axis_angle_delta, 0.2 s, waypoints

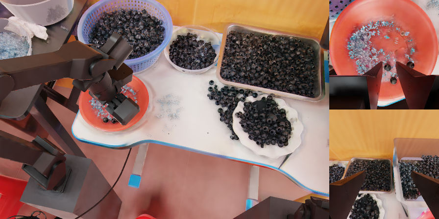R 349 -309 298, 79 -2 -61, -1 -100 2, 86. L 224 216 38, 16 -3 -99, -51 -86 -6, 24. Camera -123 -3 712, 47 10 -88, 21 -98 0

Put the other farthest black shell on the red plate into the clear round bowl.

right rotation: -0.26 -0.79 -0.56 0.1
left position: -0.6 0.7 0.8; rotation: -0.03 0.99 -0.11 3.1
